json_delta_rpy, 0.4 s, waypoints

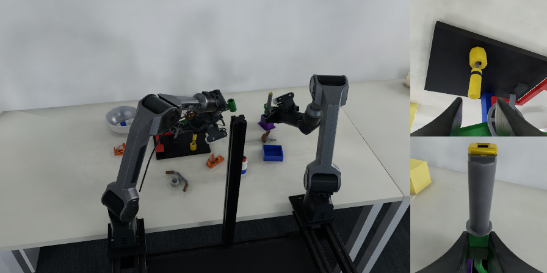R 452 -283 89, 87 33 -37, 35 -94 0, 16. L 341 33 111, 43 23 -87, -38 92 6, 29. Camera -688 184 1000, 74 -13 -66, -16 -99 2

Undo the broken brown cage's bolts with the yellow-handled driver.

{"right": {"position": {"x": -2.0, "y": 0.8, "z": -19.2}, "rotation": {"roll": 0.3, "pitch": -0.1, "yaw": -0.4}, "grip": 0.00}, "left": {"position": {"x": -0.1, "y": 0.3, "z": -0.3}, "grip": 0.30}}
